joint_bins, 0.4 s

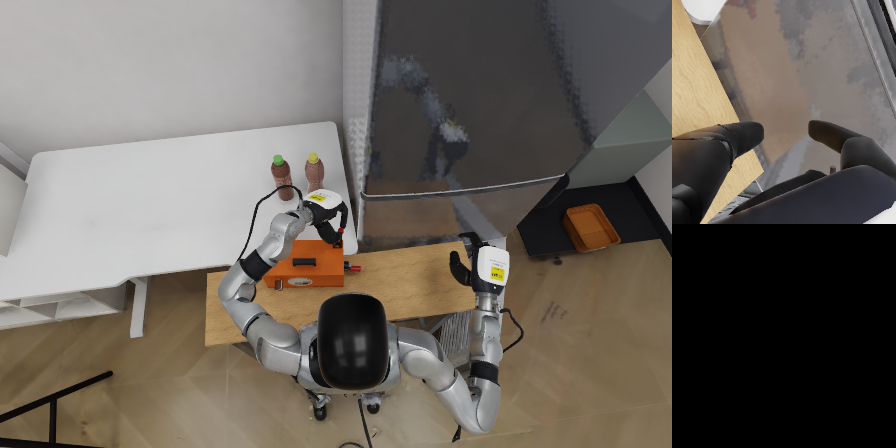R joints 48 -41 -33 -22 -13 -15 -13, 283 -313 221, 77 38 -51, 63 -35 69, 39, tips -19 96 190, -20 149 198, -18 101 111, -37 101 107, -57 105 101. L joints -53 47 -35 -14 11 28 -53, 345 2 209, -23 -48 -85, 91 -40 -1, 15, tips 10 105 187, 11 135 191, 12 102 112, 31 108 109, 50 113 101. Camera -112 24 1120, 46 -1 -89, -3 -100 -1

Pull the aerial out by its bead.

128 128 128 128 128 128 128 113 128 128 128 128 128 128 128 128 128 128 128 128 128 128 128 115 127 130 129 126 135 118 0 128 128 128 128 128 128 128 128 128 128 128 128 128 128 128
